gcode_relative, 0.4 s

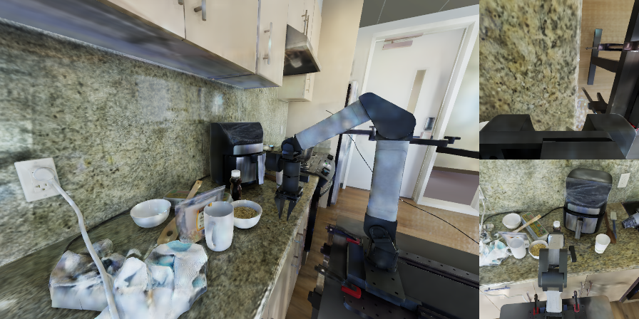R 271 5 52, -2 0 -100, -100 0 2, 24. Camera 127 526 392, 52 -81 -26, -84 -54 2

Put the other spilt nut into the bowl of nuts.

G91 G1 X0.5 Y0.3 Z0.3 A0.1 B0.2 C0.1 S24.6
